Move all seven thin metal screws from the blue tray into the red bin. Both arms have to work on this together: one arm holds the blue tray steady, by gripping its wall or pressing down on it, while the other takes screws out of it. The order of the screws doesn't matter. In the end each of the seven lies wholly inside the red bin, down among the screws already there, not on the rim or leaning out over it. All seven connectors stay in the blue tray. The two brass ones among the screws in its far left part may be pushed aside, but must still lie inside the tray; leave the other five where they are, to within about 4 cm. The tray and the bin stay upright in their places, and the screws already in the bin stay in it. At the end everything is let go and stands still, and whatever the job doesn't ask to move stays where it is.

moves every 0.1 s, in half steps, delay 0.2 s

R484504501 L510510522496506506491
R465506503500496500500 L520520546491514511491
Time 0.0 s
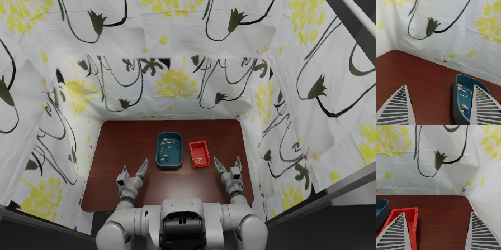C557 R556774377495535593600501505119e544735214 L431779370500539592594470513119e446738211

R453508503499494498492 L526518565493518515480e413608574
R449506505499494498493 L526514571493520517485e406608591
R451506506499494498500 L531516567493520515493
R451508506499494498495 L531514567493518515487
R449508507499494496494 L534514569493520515486
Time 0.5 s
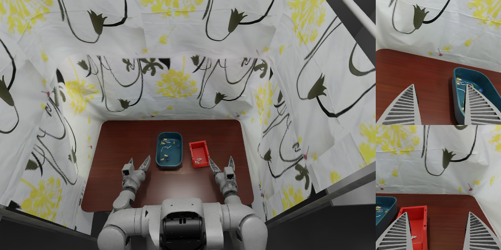C557 R545776378492536593600501508111e546735213 L437785383507547588598481502093e433756227

R449508507499492496500 L530514570494520515494
R450506509499492498494 L530514570494518513489
R448506509499492498494 L531514567492518513488
R448506509499492498500 L531512567494518513494
R449506507499492498494 L533510567494516513491e433502614
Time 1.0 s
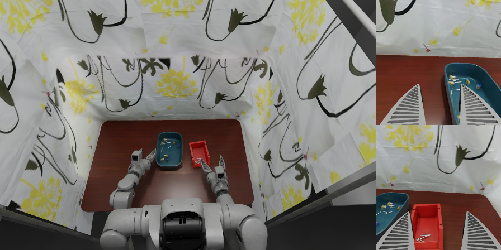C557 R532779378487538591599500514099e549739215 L446791398516555582599491486066e419769255

R449508507499492496494 L537510566493516511490
R450508509499492496500 L533512567492516513495
R446506510501490496494 L528512571491518518492e412452638
R442506509501488496494 L528508569491518518491
R450506509499490498500 L516500560493512515495
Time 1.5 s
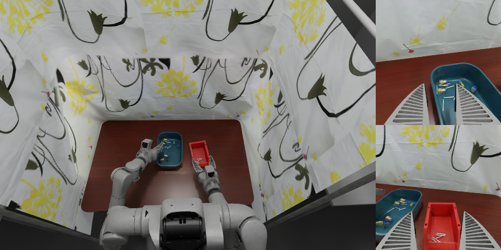C557 R519781379481540590598499521090e550745219 L458795412524563574596498471052e403766284

R446506510499490498494e491530524 L514496548489514518494e450426620
R434508510499486496494e491534530 L512500540485518524493
R455504509501490497500 L486488541494508519500
R455502511501490497494 L484484533493508517495
R437506509499486496494 L504500511484514520495e477400592
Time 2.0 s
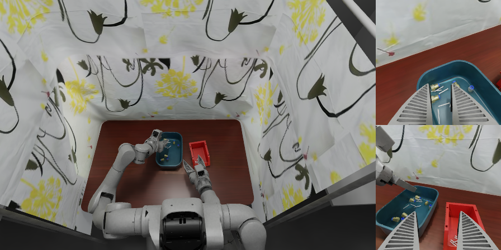C557 R505784380473542587595497531080e550751224 L463797422522573564591508459039e392750313

R455504509501488497500 L487488523491508518500e478412571
R455504511501488497494 L477474533494506515496
R437508509501484496493 L493492511485514518500
R453504510501488496500 L492488513490510514500e498412558
R455502511501486496494 L482474523493510515500e502402554
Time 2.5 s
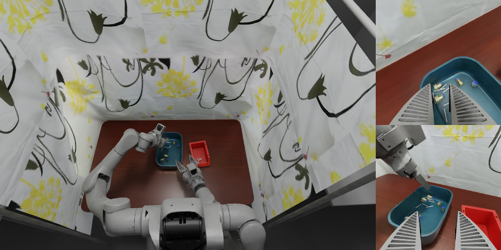C557 R491786380464544582591496542067e550758231 L466800420519585549583513446030e390732330

R437506509501482496494 L491486510485514518500
R455504509501486497500e493524534 L489476517491510511500
R455504511501486497493 L493472517491510510492e519402542
R441506512501482497493 L490492501481516517492e537376553
R455502511501486497500 L486466526493508511500
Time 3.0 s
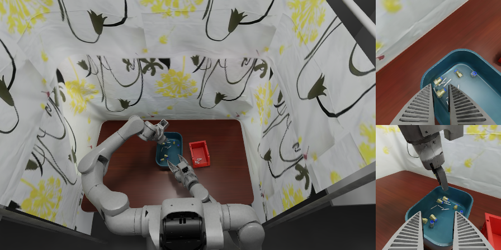C557 R479789381455546577585495553058e550765241 L465802418513593535574514434025e394710344

R455502511501484497494 L492460526495512510491
R441506507501480497493 L491490499484516514491e555402532
R452504508501484497500 L495478510489512510500e549414526
R460502505501486497490 L501466521494510506500
R459504503502486499490 L498484505490510508500
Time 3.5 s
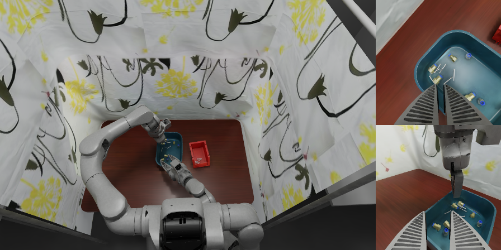C557 R467790383446546570576493564047e550771251 L461799419506598521565512425011e404690352

R461504505502486499495 L495490498490510508500
R466500505502488499500 L497490503491510505500
R479496505502492499500 L497494503495506504500e534460505
R482498502500494500500 L499494503497504503500e535458503
R482502502500494500500 L504484507496504501500
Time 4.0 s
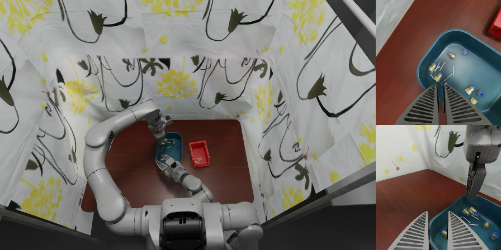C557 R459792383440546565570492571036e550774258 L460799417502599511558508419011e413680355

R481502500500494500500 L503486508496506501500
R482498502502494499500 L499494504497506503500
R482496502502494499500 L499496503e534470501
R484498501500494500500 L499496503497504503500e538466500
R484498501500494500500 L506484513
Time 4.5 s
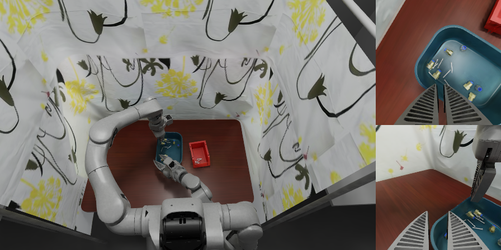C557 R456792383438547562567491574036e550775262 L459799416500600506555505417011e419674356

R490500501e492500503 L503492509
R494498500e493498498 Le513492500
R498496501 Le513492500
L506494506
hold
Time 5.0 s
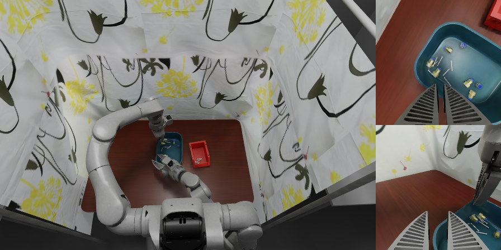C557 R454792383436547561565491576036e549775263 L459797417500600506554505416011e423670356

hold
hold
hold
hold
hold
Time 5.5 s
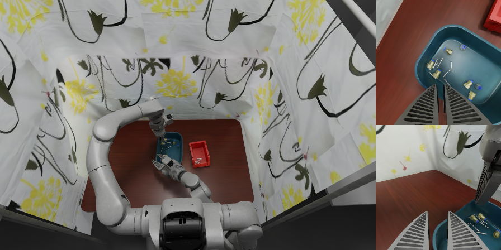C557 R454792383436547561565491575036e549775263 L460797417500600506554505416011e424670356

hold
R497518499 L510514499496498499500
R499536498 L523530499496496499500
R503550497 L534544499496494499500
R502554495 L540546495494494500500e560524515
R503538497 L525532494494496502500e551508508
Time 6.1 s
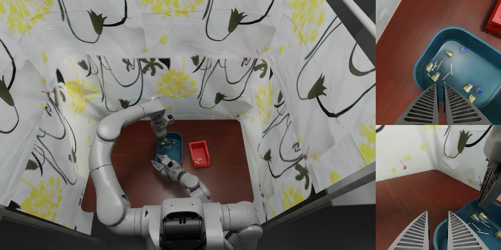C557 R453796383436546561565491576036e549774261 L463801418500600504556503417011e429672358

R504528499498500501495 L526522502498498501500
R502522499498500501495 L526522502497496499500
R504524499498500501495 L522528497
R504518499500500500495 L519522494
R504516499500500500495 L517518494497498499500e534504499
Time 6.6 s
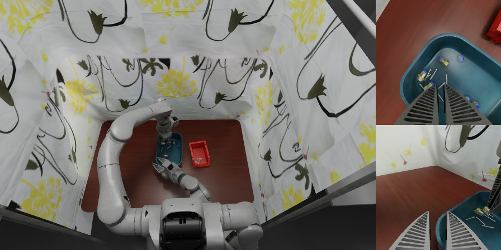C557 R453803383435546560565491576031e550774259 L469808418499600501559501419011e439676360

R504514499 L516516497e538502500
R504514501 L515504507500500500500
R504512501 L513506502
R504512501 L508510499
R504512501 L505512496498498501500
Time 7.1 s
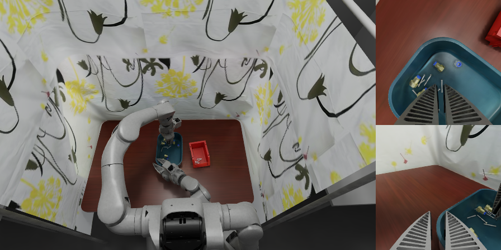C557 R453805383435546560564491576026e551774259 L473811418500600500560500420011e445678360

R504512501 L504512499
R504510501 L502510495
R504508501497502499495 L500506494e518500498
R506506500497502499495 L499504496e516496497
R504504501498500501495 L506494504
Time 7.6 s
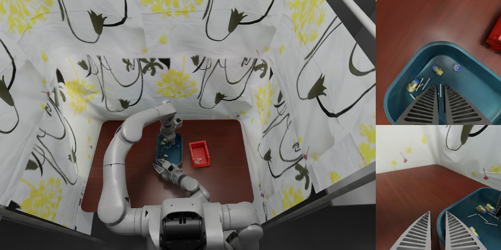C557 R453806383435546561564491576023e551774258 L473814417500600498562499421011e447680360

R503502501500500500495 L504498501
R503502501500500500495
R502502499500500500495
R500502500500500500495
R500502500500500500495
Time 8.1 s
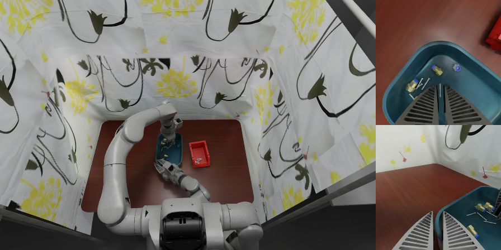C557 R454806383435546561565491576014e551774258 L474813418500600499561499421011e448679360

R500500500500500500495
R499500498500500500495
R499500498500500500495
R500500500500500500495
R500500500500500500507
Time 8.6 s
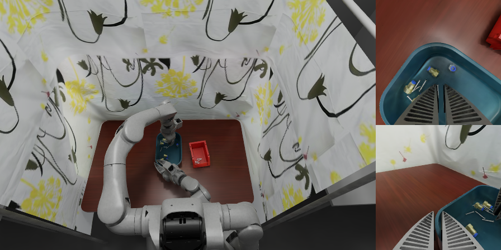C557 R454806383435546561565491576013e551774258 L473814417500600499561499421011e448679360

hold
hold
hold
L494506500500496500500
L490512501500492500500
L492522501500492500500
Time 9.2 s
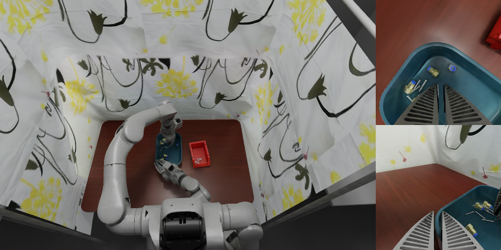C557 R454806383435546561565491576013e551774258 L473814417500600499561499421011e448680360

L496528499
L501524497
L502516499
L501510502e515504499
L499506503e516502497
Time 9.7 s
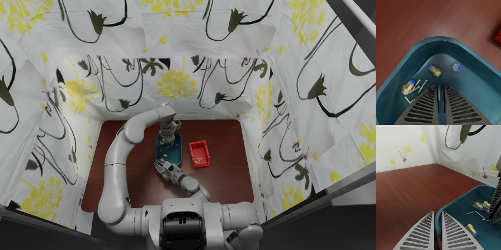C557 R454806383435546561565491576013e551774258 L472819417500600499564499423011e448683360

L500500500
L500500500
L500492500
L500490500
L500492500
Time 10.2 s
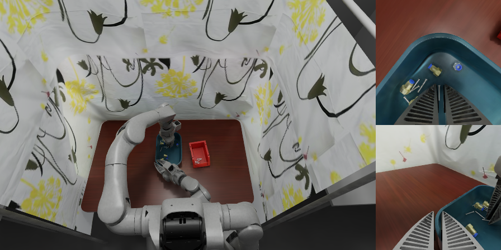C557 R454806383435546561565491576013e551774258 L472820417500600499564499423011e449682360

hold
hold
hold
L503498503
L504500507
L504502507
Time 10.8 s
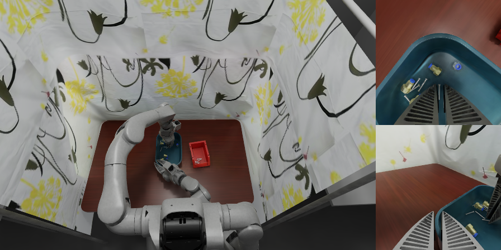C557 R454806383435546561565491576013e551774258 L471819417500600499564499423011e449682360

L499504503
L496506501
L496506501e512506498
L496504499498500501495
L505498502500500500495
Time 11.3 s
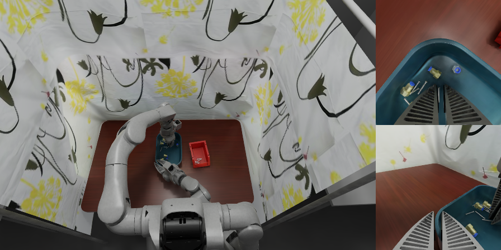C557 R454806383435546561565491576013e551774258 L471820417499600498565499424011e450683360

L502500506502500499495
hold
hold
hold
hold
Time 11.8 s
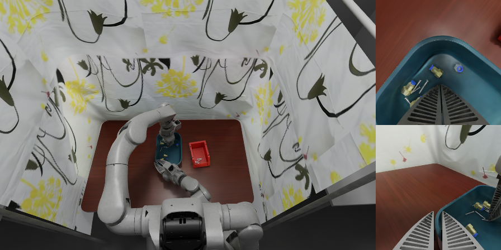C557 R454806383435546561565491576013e551774258 L472819418500600499565499424000e451682360

L502492499
L502486499
L499466503
L498448501
L517422494
L534404488
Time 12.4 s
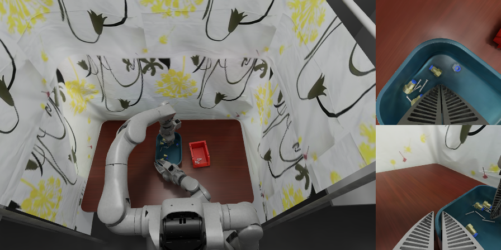C557 R454806383435546561565491576013e551774258 L472814418500600499564499423000e451679359

L521436495
L504474501
L497496499
hold
hold
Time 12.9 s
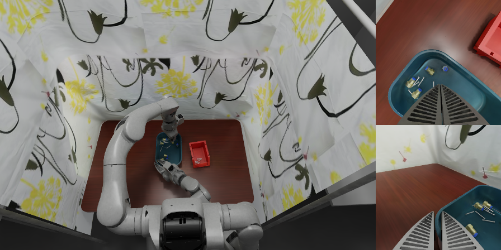C557 R454806383435546561565491576013e551774258 L477802416500600499565499424000e451671357

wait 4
L497504499500506500500
L494506500500512500500
L486510503500522500506
L480514505501528502506
L480518503500534500510
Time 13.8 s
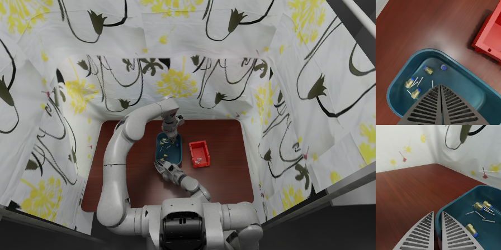C557 R454806383435546561565491576013e551774258 L476803416500600498558498418000e451671357

L480518503500536500509
L480518503502536499505
L480516503502536499500
L479516501500536500500
L479518501499536498500
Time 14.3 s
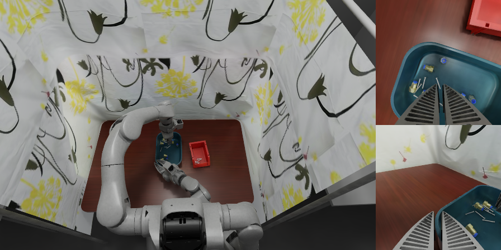C557 R454806383435546561565491576013e551774258 L471808416499600499530499405008e448670357

L481518500499534498500
L481516500500530500500
L487510500500522500500
L489508499500518500500
L487508500500518500500
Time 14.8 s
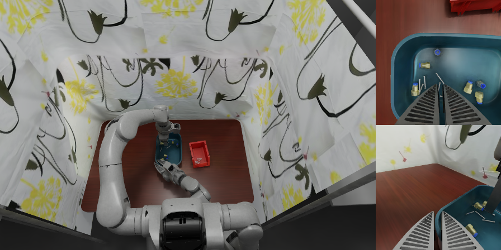C557 R454806383435546561565491576013e551774258 L467811416499600499504499400008e444670357

L487510500500516500500e482506504
L487508500500516500500e482506504
L490512497499514498500
L490512497500514500500
L490508497498510501500
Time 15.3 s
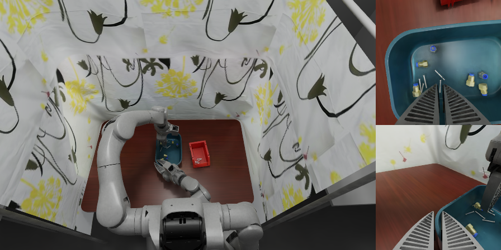C557 R454806383435546561565491576013e551774258 L465813417499600500490500400008e442670358

L495504498
L494504500
L494504500
L494504500
L494504500
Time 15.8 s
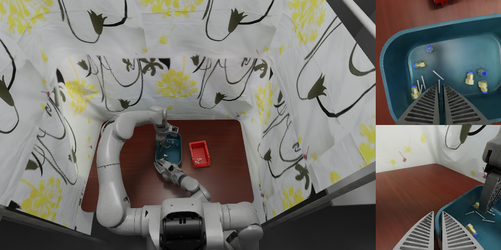C557 R454806383435546561565491576013e551774258 L464813416500600499486499401008e441671358

L496502499
hold
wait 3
L499520503500498500500
L499538503
L501534502
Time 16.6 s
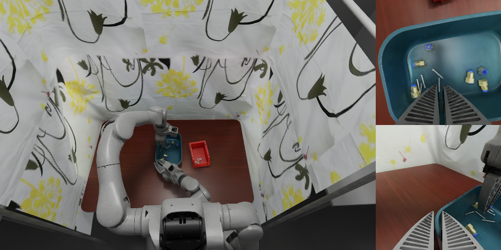C557 R454806383435546561565491576013e551774258 L463815416499600499486499401008e441672358

L502520499
L501508502
L501506502
L501504502
L503504501
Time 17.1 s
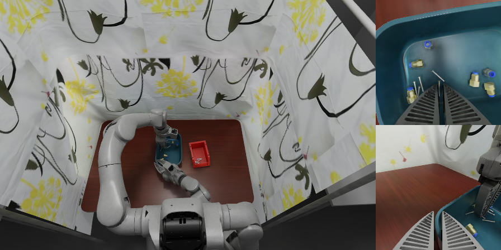C557 R454806383435546561565491576013e551774258 L463820416499600498487498401008e442675359

L503504501
L501506502
L501504502503500501495
L503504501503500501495
L500500500500500500495
L500500500
hold
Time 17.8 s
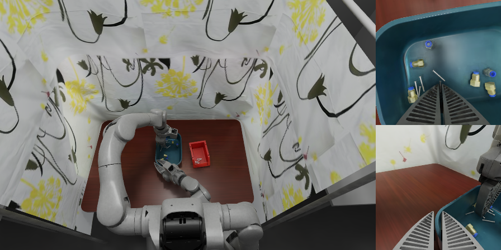C557 R454806383435546561565491576013e551774258 L463819416499600499487499401002e442675359

hold
L501498502500500500509
L501492502
L501486502
L501464502
L502448499
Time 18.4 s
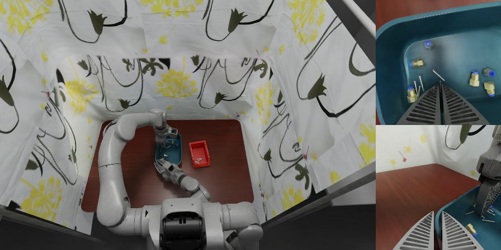C557 R454806383435546561565491576013e551774258 L463818417499600498487498401002e442673359

L520422497
L541404490
L532434495
L511474501e492486494
L503496497e489500499
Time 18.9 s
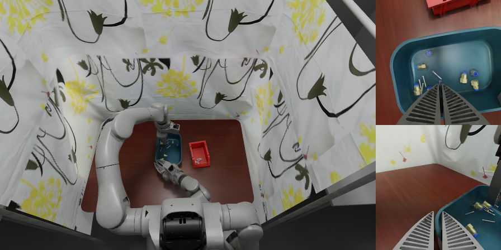C557 R454806383435546561565491576013e551774258 L468802416499600499486499401002e442665356

L499502496
hold
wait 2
L520486491
L541474484
L559474480502498499500
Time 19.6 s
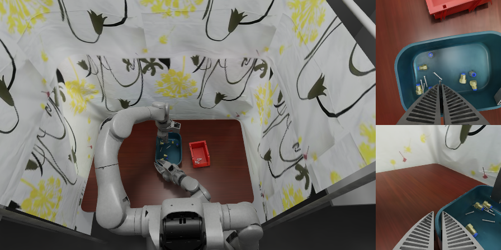C557 R454806383435546561565491576013e551774258 L469801415499600498487498401002e442663355

L564482478
L566490476
L566494477500498500500
L566496477
L566500477e528512501
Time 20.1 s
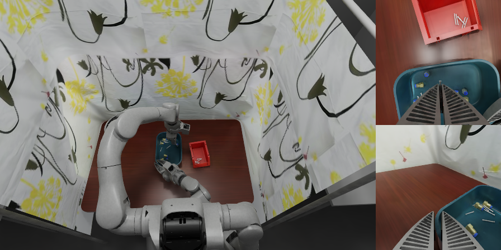C557 R454806383435546561565491576013e551774258 L485797409500600499488499401002e449661353

L568500475501498502500e528514501
L562504477
L562504477500496500500
L568502475
L568502475
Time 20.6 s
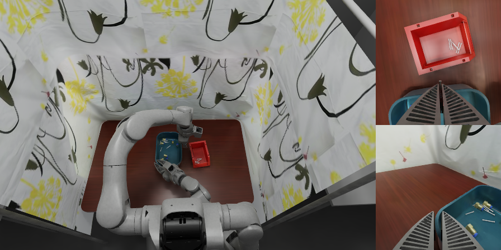C557 R454806383435546561565491576013e551774258 L501797403499600499490499400002e457663352

L568502475500498500500
L568508475
L568512475501498502500e537534498
L552536478500496500500e525548506
L528562482
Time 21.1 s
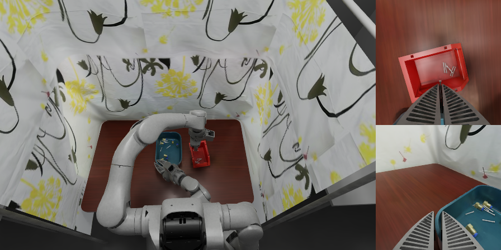C557 R454806383435546561565491576013e551774258 L519797398500600500491500400002e466668351

L512542492
L504538494
L501542502501498502500
L502544499e496540512
L503528501e489530512
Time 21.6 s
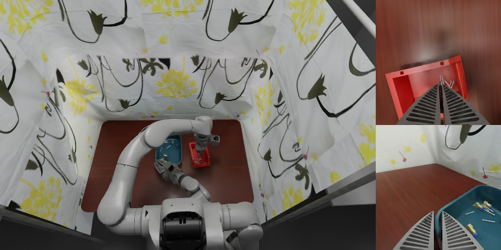C557 R454806383435546561565491576013e551774258 L522808395499600499494499400002e470676352

L496528495
L498522501
L501520502502498499500
L501518504
L499514498
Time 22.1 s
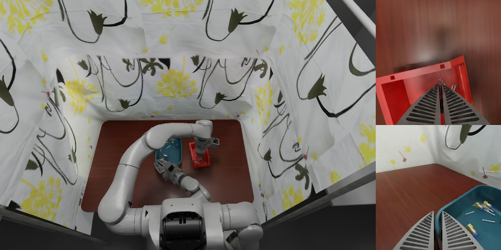C557 R454806383435546561565491576013e551774258 L522814396499600500494500400002e470682354

L500512500
L500512500
L501514502
L501510502e493514504
L501506504e491510505
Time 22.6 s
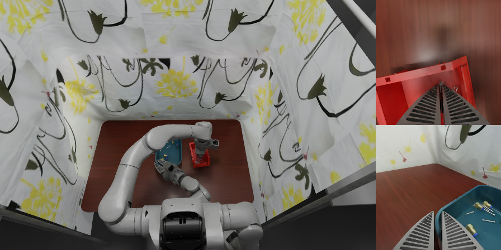C557 R454806383435546561565491576013e551774258 L522817395499600500495500400002e470685354

L497504499
hold
hold
hold
L501500502500500500514
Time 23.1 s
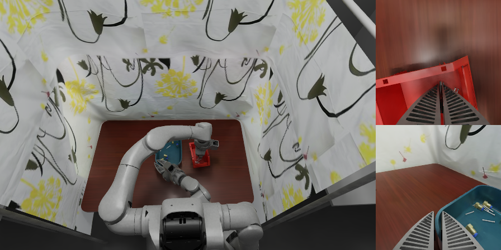C557 R454806383435546561565491576013e551774258 L522818395499600500495500400002e470686354

L500500500500500500508
hold
hold
hold
hold
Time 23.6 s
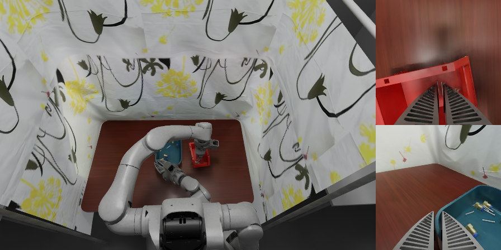C557 R454806383435546561565491576013e551774258 L522818396499600500495500400010e469685355

L500468500
L498438501
L479414507
L461404511500502500500
L445426519
L441448520502504499500
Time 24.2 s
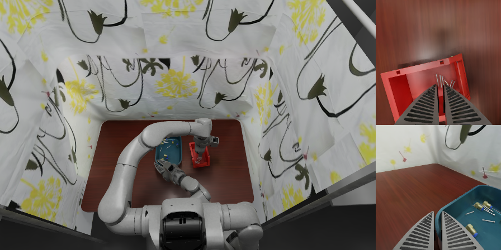C557 R454806383435546561565491576013e551774258 L518804396499600500494499400010e464677355

L438472517499504498507
L432484519499504498507
L431492521500506500508
L431496521500506500505
L433496521500506500506e440494504
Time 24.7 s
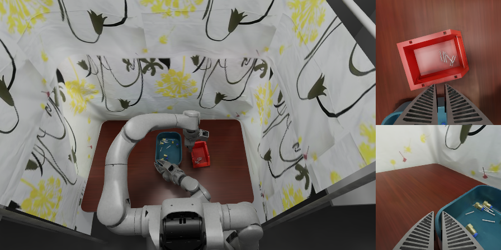C557 R454806383435546561565491576013e551774258 L503797400499600499490499401017e450668356

L432496519e438496504
L435500514499504498506
L431502515
L432502519500506500506
L432502519500506500500
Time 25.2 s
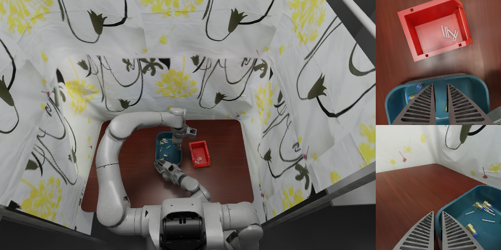C557 R454806383435546561565491576013e551774258 L486798404499600500486499401025e437666356

L436506517499508498511
L436510517499508498509
L437516515500508500505
L439522514500508500500
L465514508e468514498
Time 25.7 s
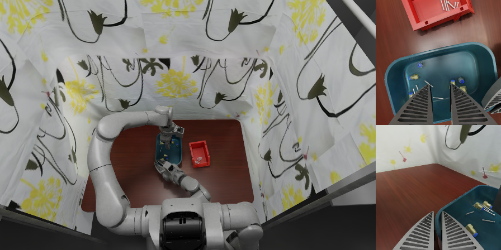C557 R454806383435546561565491576013e551774258 L470800409499600500479499402036e427666355

L472520505499504498500e473518501
L472530503499504498500
L472532503500506500500
L482520504
L490520501
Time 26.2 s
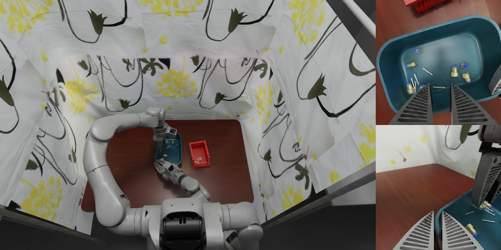C557 R454806383435546561565491576013e551774258 L462806411500600500474500403036e422670355

L492520503500502500500
L494522500
L494518502500504500500
L494516502
L496514499
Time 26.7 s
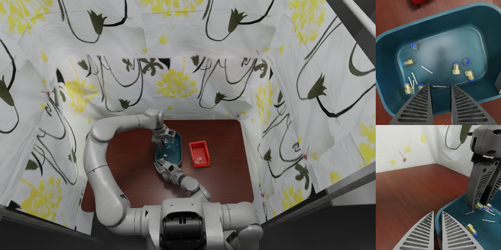C557 R454806383435546561565491576013e551774258 L460810411500600500472500404036e421672356

L496514499
L496514499498502501500
L496512501
L497506499
L497504499
